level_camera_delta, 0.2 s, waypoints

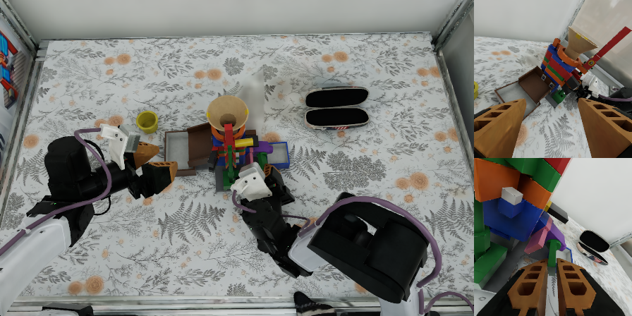R 57 795 333, -3 26 97, 83 -53 17, 9. L -158 692 317, 79 32 53, 62 -43 -66, 71. Camera 845, -1 91 42, 100 1 0

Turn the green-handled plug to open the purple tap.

R495498499495490474494 L501502500499500500501
